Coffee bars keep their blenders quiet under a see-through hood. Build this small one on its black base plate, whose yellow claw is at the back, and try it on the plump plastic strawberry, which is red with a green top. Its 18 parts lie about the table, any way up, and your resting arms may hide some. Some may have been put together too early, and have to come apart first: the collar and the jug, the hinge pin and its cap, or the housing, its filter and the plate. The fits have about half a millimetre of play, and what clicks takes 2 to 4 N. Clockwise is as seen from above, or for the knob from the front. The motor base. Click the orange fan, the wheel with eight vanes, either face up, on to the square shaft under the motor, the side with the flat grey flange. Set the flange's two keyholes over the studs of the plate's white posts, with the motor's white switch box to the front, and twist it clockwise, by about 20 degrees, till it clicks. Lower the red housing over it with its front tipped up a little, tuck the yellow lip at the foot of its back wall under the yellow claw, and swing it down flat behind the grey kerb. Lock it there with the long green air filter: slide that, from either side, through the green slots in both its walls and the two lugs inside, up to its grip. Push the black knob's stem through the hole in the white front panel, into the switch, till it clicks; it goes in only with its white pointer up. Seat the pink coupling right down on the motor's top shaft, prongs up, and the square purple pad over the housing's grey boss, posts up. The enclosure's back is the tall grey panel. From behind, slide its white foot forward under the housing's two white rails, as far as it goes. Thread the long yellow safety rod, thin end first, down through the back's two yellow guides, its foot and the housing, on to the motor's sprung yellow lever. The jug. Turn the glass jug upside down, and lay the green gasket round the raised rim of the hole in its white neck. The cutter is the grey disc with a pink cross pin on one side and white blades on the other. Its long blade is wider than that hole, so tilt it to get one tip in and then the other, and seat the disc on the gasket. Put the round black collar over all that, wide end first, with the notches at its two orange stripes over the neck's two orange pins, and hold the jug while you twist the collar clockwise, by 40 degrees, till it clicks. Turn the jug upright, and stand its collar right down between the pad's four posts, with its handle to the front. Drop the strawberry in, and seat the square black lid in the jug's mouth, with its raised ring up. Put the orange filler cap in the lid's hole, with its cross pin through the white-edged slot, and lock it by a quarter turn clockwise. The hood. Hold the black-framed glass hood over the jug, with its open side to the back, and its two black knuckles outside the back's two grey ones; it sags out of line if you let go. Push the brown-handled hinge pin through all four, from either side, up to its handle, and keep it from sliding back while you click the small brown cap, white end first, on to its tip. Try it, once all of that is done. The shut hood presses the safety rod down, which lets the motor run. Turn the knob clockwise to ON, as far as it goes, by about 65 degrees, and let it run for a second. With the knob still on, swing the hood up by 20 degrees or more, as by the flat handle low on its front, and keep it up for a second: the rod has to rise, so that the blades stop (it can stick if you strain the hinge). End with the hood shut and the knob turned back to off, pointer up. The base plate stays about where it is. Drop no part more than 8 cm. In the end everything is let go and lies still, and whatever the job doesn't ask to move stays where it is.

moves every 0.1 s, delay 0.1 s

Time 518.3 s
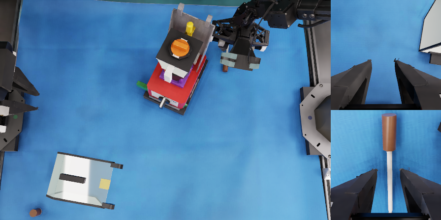C577 R550695339493600495402494518024 L438642287548588500503499400024

R498507498
R498504498
R499502498
R499501498
R498500498
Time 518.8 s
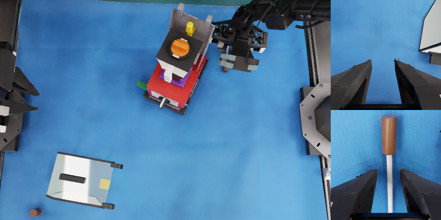C577 R550697339493600495402494518024 L438642287548588500503499400024

R498500498
R498500498
R498500498
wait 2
R500500499501500500475
R500500500501500500475
R500499500501500500489
hold
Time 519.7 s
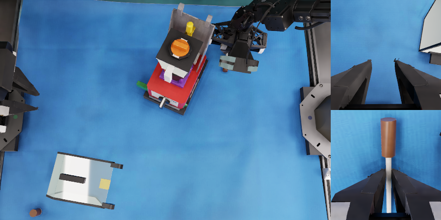C577 R549697338493600495402494517004 L438642287548588500503499400024

hold
hold
hold
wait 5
R503489501500499500496
R507480501500497500496
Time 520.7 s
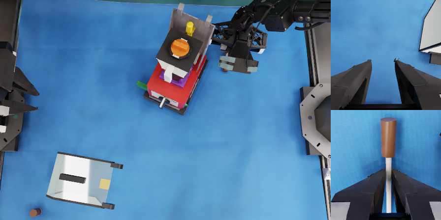C577 R550697338494600495402494517004 L438642287548588500503499400024

R513482501500494500496
R516489502500494500496
R518496504500495500496
R516497504500496500496
R512497504500497500496
